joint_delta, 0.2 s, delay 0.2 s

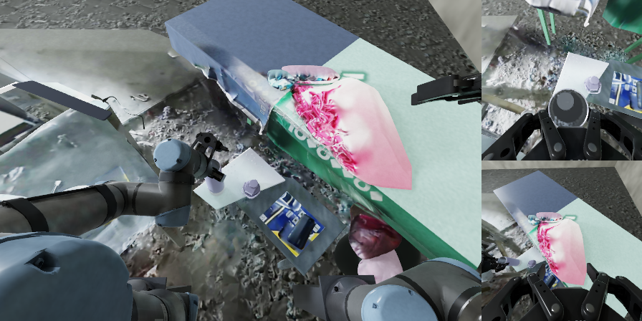R joints -71 -52 -112 -77 81 16, 370 -363 593, 50 1 -87, 1 -100 -1, 87. L joints -94 -97 -144 -11 81 25, 410 106 192, 30 -17 -94, -50 -87 0, 66. Camera 73 9 917, 46 -1 -89, -1 -100 0

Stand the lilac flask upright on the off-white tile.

L499491498510501500460
